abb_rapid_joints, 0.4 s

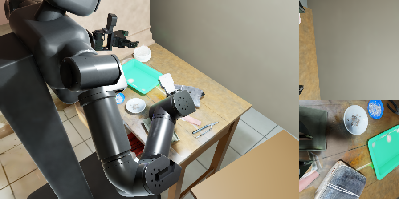R joints 21 -50 7 -135 4 42 55, 324 -199 121, 24 53 -81, 96 -27 11, 35. L joints 22 9 3 -137 8 40 -6, 466 220 228, 96 -15 -25, -16 -99 0, 107. Camera -188 -701 920, 44 54 -72, 77 -63 0
T_ROB_R: MoveAbsJ [21.4,-50.3,7.1,-135.3,4.1,41.8,55.1], vmax, fine, tool0;
T_ROB_R: g_MoveTo 35.4;
T_ROB_L: MoveAbsJ [21.7,8.5,2.9,-136.7,8.2,39.8,-5.6], vmax, fine, tool0;
T_ROB_L: g_MoveTo 107.4;

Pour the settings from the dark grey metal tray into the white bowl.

Stop;
